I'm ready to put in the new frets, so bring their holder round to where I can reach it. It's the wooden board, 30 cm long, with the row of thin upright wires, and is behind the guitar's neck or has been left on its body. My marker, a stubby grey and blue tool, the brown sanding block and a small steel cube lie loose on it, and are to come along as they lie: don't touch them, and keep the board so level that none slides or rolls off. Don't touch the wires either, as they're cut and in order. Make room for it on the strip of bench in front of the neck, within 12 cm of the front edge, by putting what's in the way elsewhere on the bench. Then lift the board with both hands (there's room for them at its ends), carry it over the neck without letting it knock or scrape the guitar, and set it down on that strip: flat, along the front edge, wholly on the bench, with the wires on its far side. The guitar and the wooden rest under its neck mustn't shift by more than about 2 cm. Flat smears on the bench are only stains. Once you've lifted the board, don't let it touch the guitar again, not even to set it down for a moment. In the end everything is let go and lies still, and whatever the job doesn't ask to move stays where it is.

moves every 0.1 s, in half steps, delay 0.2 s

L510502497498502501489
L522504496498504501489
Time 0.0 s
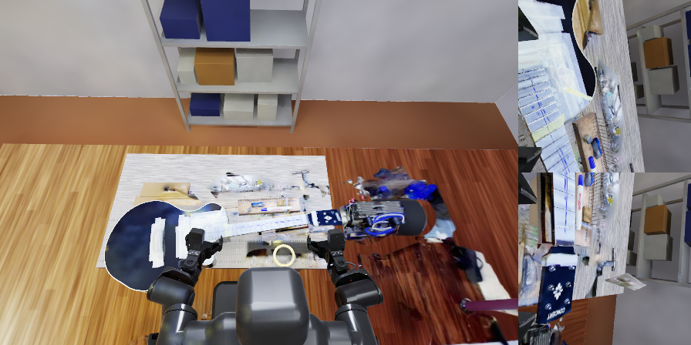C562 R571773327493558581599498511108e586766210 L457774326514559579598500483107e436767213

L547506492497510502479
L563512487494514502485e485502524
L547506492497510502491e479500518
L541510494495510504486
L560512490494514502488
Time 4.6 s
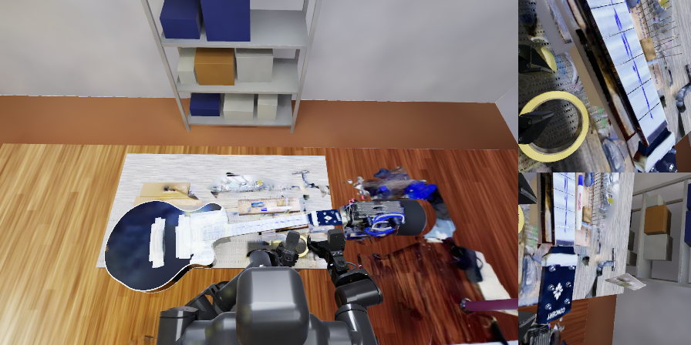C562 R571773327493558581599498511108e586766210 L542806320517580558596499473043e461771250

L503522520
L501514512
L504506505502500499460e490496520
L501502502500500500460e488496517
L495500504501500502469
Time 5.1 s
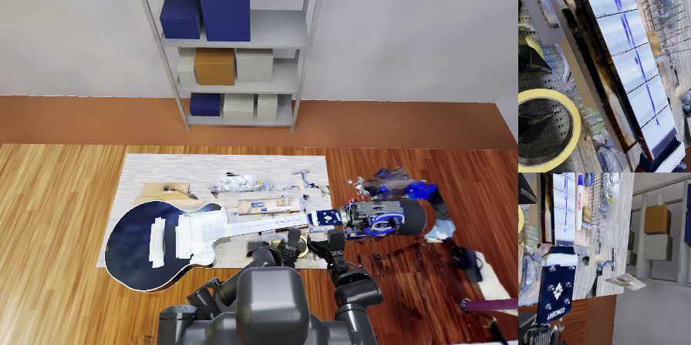C562 R571773327493558581599498511108e586766210 L544811324516580558597499475037e461769255

L497500502501500502488
L498502501500500500488
L498500501500500500488
L496490498
L495480496
L492460493
L489446488e486498511
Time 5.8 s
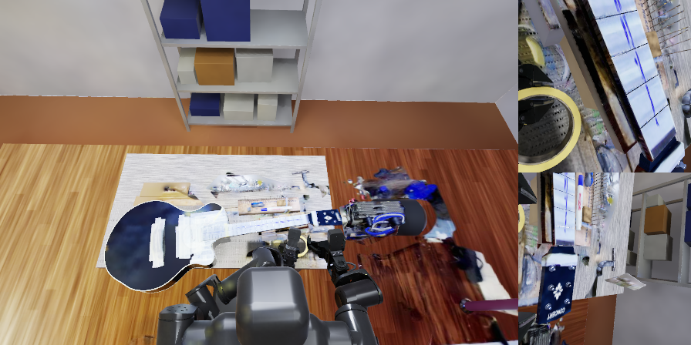C562 R571773327493558581599498511108e586766210 L543810324515580558597500475013e459769258

L491452492e484496515
L493464498
L498482497
L500494500
hold
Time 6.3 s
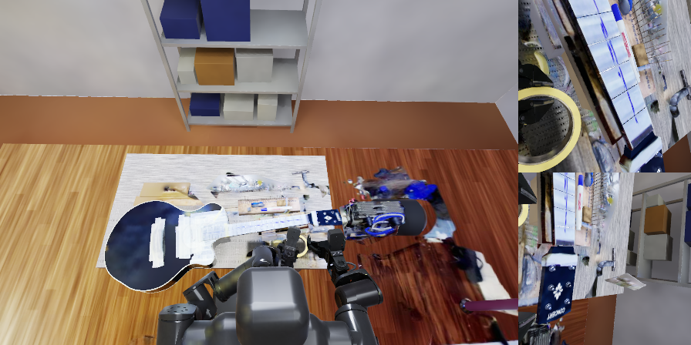C562 R571773327493558581599498511108e586766210 L541801322515580558597500475013e457768259

hold
R498500504499496498500 L493492500
R496500505498494497500 L486484498500502500490
R494498512494486492500 L472468496500506500490
R488498517490480490500e555500569 L459456496502508499490
R490492523492480489500e559496578 L451446502502508499490e447490523
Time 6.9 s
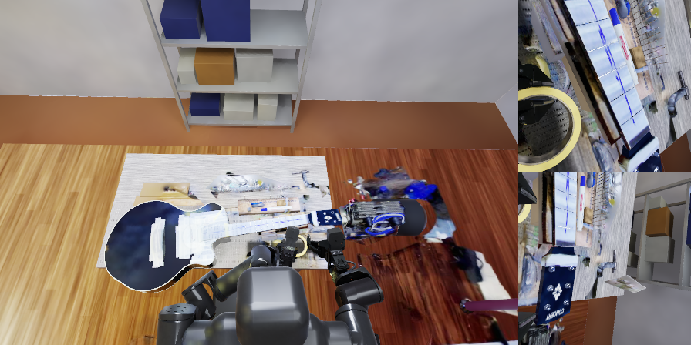C562 R571774327491560579599496514108e588766214 L539798321516580558596500473013e455768260

R499492526493480488500 L448446504502508499490e443484531
R495494524494482489500 L450448510504506499490
R500496523492482486500 L448456514503508500490
R494496522490480487500e580452573 L443460521503510500490e427462545
R497496522493482488500 L442462526504508502490
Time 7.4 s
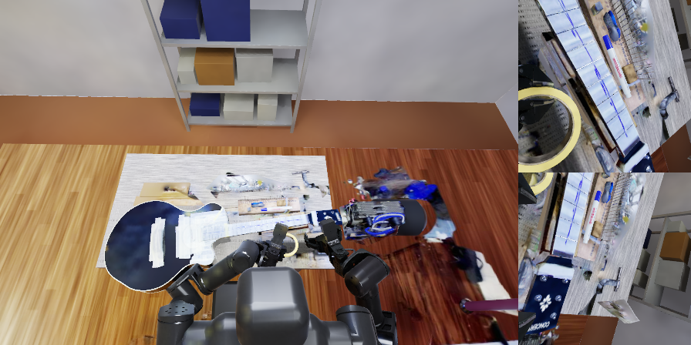C562 R567774331482568571594490533108e604762230 L527787321521580556594499466013e443765264

R494496522493482488500 L446470528503510500490
R489498518492480489500e548450564 L442476536502510499490
R494496522492480489500e547444562 L437478543503510500490e429452526
R493498520490480487500 L439482546503510500490e434448525
R491496522492480489500 L440486550504510502490
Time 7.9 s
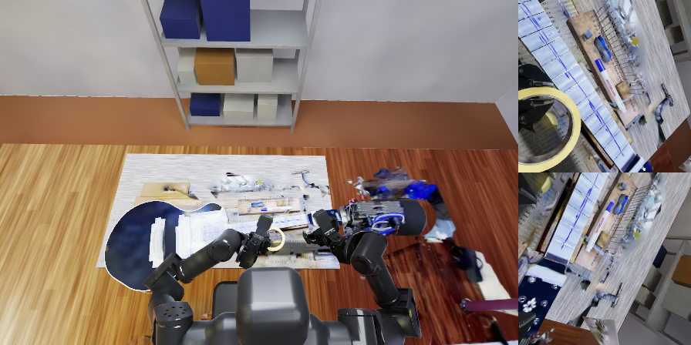C562 R564773335478576562585484550108e618751247 L513780327527580553590499457013e426757272

R490494520492480489500e529440556 L440490550501508502490
R498496514496488491500e529448536 L461492534
R498496514496488491500 L465494536501504502490
R492500516493484490500 L460496543500510500490
R491496522493482490500e513442550 L442494559501506502490
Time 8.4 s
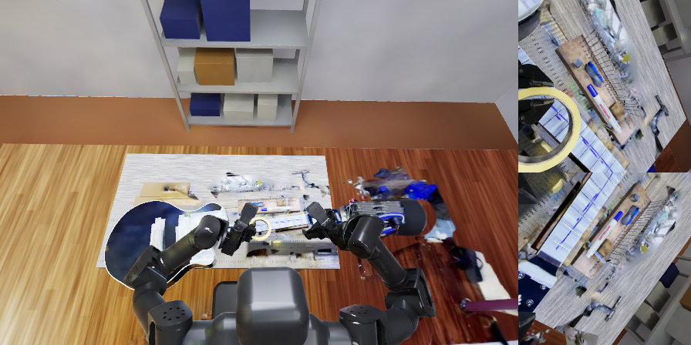C562 R562773339476582552575481564108e625738259 L500778337531580552586500449013e414747275

R496498515495488494500e517446532 L463494538
R500498517496488491500 L468498537502504499490
R494502519492484489500 L463500548502508499490
R492500526492482489500 L447498563501506502490
R493498518497488492500e504450529 L469496538
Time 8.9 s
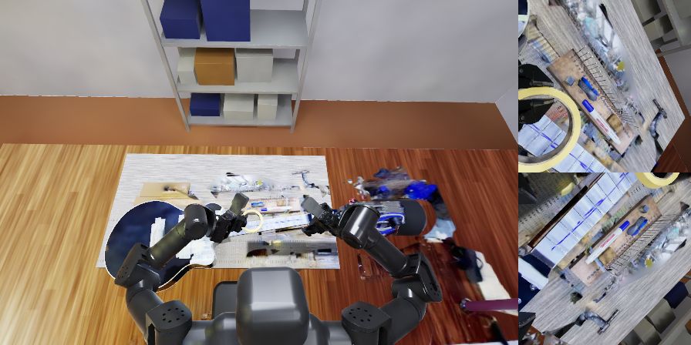C562 R560774342475587543564481575108e627728268 L491778347535579550582499443013e410741277

R494498519497488492500e504448529 L468498537500502500490
R499502526493484490500 L463502548500508500490
R493500530493480488500 L450500560500506503490
R494500519497488492500 L469498536
R494500519495488494500 L470500537500504500490
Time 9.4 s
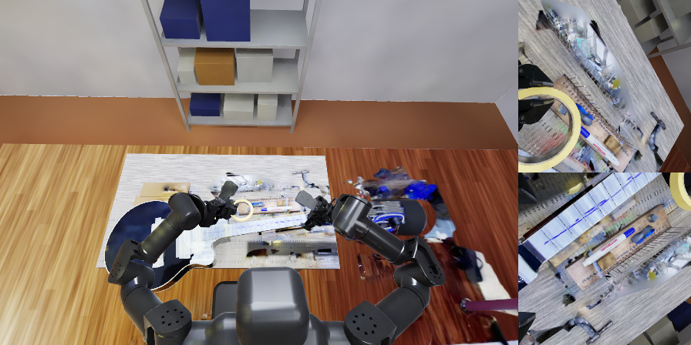C562 R559775347476591533551483584108e625718278 L481778360538579548579500438013e407735279

R495506524491484492500e484456535 L463504548500508500490e488466514
R491504532493480488500e477452540 L449502559501506502490
R498500521496488491500 L468500537
R496500521496488491500 L469508536500504500490
R495504526493482490500 L466514548499508498490
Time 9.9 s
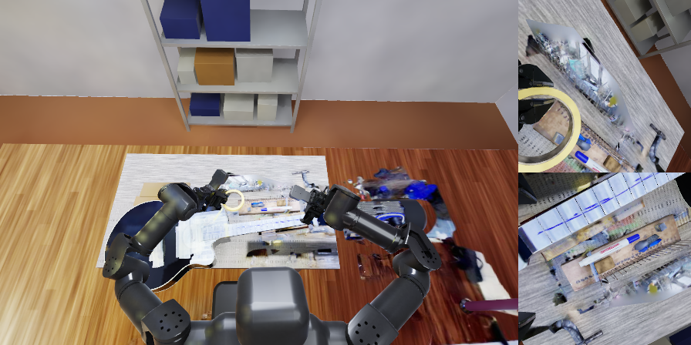C562 R557776353479595524537485592108e621709286 L472778371540579546575500434013e405728283

R490504530492480489500 L454516555498506501490
R494506532492482489500 L460524553500506503490
R492506533492480489500 L465536549
R496506531493482488500 L468540541500504500490
R497512532493482488500 L472548533
